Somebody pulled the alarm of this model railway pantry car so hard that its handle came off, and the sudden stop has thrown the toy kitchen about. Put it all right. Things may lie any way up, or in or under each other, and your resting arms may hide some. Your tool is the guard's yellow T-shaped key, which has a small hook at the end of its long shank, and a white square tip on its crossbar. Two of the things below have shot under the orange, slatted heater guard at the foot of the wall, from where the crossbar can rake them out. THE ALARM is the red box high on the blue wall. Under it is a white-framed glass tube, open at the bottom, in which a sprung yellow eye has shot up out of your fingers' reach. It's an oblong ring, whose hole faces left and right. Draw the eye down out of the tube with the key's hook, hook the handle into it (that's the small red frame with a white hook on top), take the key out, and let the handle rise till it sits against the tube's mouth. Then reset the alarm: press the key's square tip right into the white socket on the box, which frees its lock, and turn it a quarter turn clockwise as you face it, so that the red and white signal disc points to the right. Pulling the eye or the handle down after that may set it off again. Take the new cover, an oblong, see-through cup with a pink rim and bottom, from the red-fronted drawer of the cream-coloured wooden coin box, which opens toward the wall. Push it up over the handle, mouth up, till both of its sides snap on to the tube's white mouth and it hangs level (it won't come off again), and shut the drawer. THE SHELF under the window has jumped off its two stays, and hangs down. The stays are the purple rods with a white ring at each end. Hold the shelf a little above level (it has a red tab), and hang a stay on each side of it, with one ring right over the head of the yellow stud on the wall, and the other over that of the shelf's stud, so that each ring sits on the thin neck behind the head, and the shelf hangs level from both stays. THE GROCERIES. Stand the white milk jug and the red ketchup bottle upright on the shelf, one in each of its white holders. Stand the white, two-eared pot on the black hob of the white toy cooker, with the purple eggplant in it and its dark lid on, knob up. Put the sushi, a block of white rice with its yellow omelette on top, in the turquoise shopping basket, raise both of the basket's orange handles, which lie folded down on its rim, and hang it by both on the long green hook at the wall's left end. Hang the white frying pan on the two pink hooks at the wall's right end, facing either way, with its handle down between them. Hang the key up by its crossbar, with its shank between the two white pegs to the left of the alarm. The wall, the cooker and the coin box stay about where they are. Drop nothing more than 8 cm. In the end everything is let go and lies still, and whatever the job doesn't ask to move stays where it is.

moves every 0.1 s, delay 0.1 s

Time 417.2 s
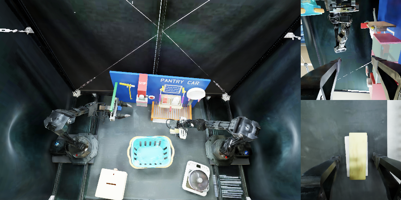C563 R563812344463593505513500599056 L486763362599510491509500600053

R499499501501499501460
R499499501500500500460
R500499500500500500466
R500500500500500500466
